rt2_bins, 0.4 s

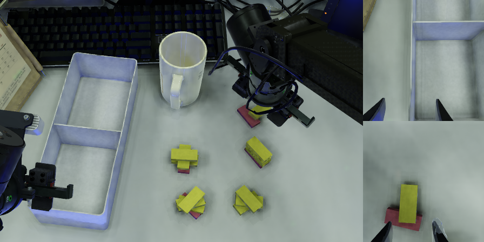R 422 -185 55, 27 -18 -95, -69 -72 -6, 35. L 259 187 109, 58 -10 -81, -15 -99 2, 46. Camera -5 -5 711, 51 -4 -86, -1 -100 4

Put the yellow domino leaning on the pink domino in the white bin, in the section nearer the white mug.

0 134 132 123 131 137 123 153 129 127 126 132 133 128 124
